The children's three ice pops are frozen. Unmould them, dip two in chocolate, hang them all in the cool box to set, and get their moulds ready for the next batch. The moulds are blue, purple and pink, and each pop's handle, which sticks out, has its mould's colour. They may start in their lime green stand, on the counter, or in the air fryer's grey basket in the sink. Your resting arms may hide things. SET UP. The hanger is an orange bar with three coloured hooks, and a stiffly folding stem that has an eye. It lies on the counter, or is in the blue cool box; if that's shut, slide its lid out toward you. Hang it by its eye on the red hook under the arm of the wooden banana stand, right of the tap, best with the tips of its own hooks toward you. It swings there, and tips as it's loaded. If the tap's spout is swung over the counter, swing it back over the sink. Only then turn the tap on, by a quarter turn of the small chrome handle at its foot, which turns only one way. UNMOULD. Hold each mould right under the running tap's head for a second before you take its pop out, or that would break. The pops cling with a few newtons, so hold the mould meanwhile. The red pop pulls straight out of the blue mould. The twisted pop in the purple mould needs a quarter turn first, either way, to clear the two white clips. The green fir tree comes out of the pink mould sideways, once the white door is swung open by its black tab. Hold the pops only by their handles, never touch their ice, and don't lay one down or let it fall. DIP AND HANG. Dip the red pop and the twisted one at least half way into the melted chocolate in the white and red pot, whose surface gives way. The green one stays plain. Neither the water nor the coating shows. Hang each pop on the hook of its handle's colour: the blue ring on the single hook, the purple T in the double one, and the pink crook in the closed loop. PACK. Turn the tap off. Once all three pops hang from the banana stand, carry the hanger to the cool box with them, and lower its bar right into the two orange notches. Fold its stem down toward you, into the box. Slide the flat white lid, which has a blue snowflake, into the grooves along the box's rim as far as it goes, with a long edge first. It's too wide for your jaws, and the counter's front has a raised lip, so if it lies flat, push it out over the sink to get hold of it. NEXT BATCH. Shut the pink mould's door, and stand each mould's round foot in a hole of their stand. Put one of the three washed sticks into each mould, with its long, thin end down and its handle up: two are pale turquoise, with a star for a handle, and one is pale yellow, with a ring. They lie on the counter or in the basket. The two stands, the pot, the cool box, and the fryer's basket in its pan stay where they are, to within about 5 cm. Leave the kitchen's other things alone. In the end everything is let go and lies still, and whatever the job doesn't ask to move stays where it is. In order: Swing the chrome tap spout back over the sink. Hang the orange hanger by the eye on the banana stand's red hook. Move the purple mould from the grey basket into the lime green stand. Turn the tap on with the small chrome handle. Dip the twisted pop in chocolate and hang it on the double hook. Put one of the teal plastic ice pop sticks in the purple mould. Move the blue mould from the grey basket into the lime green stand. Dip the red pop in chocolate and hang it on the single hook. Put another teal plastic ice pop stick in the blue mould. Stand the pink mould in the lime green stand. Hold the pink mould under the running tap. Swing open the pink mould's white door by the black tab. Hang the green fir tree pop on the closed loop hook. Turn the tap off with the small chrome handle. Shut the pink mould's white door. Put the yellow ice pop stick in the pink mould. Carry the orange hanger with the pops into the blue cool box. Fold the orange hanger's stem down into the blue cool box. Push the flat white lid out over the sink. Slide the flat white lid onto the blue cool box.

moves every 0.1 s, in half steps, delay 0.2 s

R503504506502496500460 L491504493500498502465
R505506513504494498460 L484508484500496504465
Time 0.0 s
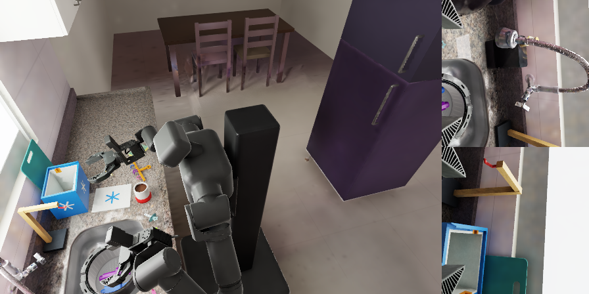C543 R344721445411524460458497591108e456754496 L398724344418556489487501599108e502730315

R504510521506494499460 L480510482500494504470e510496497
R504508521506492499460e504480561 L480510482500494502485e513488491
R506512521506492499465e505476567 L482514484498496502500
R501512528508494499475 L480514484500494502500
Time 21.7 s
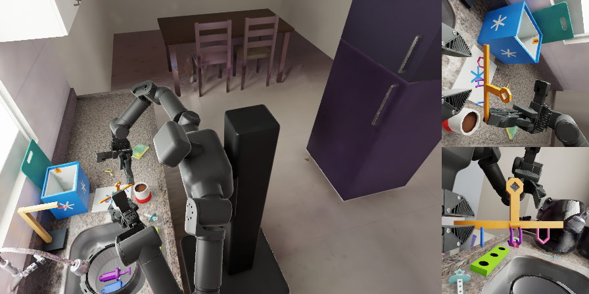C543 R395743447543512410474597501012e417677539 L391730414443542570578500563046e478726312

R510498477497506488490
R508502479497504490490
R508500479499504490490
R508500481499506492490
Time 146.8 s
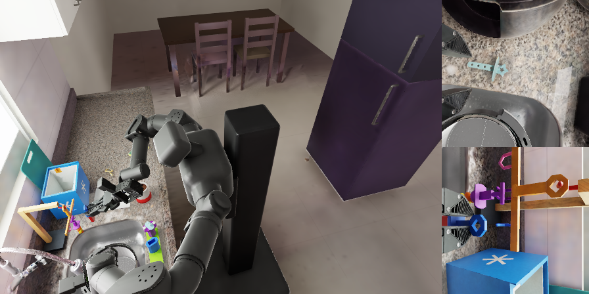C543 R346759421412543479477500597014e406713516 L396769329486597482458511590045e465662303

Re506510501 L488508495498504500500
L487508493498506500500
L485508490496506500500
L485508490
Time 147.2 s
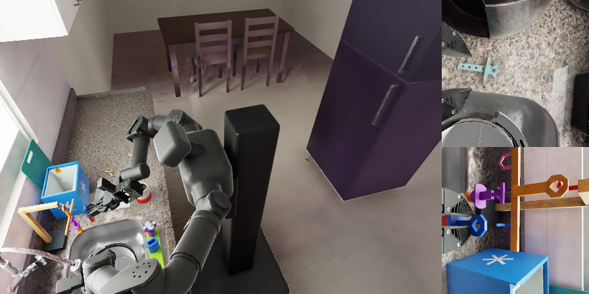C543 R346759421412543479476500597014e406713517 L393770328486597480462513591045e462662304

L487508493498504498500
L489508491496504500500
L489508493
L492508495498502500500
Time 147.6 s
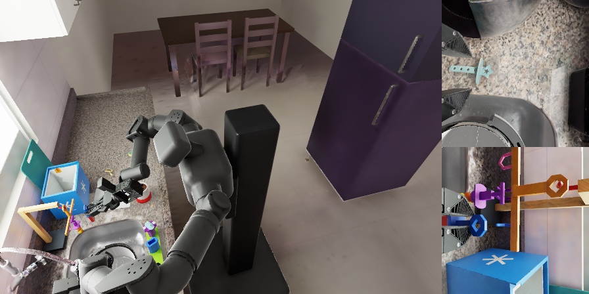C543 R346759421412543479477500597014e406713517 L391772326486597479465515592045e459662306

L492506495498504500500
L492504495
L494504495500502498500
L494504495498502498500
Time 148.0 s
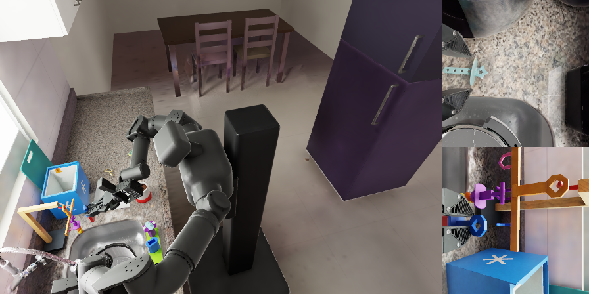C543 R346759421412543479477500597014e406714517 L389773325485596477467517593045e457662307

Re506510501 L494504495
Re506510501 L494506495498502500500e498510498
L492504495
L494506497
